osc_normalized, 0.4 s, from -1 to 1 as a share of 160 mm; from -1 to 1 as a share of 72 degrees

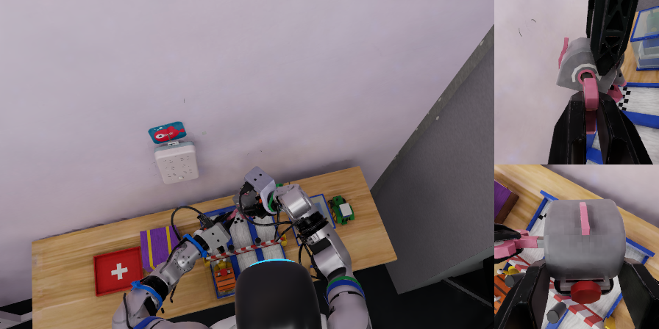R 353 13 145, 23 53 -82, 70 -67 -24, 50. L 323 70 152, 70 -68 -23, -69 -56 -46, 8. Camera -32 31 1159, 44 -1 -90, -5 -100 -1

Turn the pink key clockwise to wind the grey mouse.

[-0.002, -0.002, 0.000, -0.002, 0.002, -0.001, 0.80, 0.005, 0.000, 0.004, 0.438, -0.429, -0.144, 0.99]
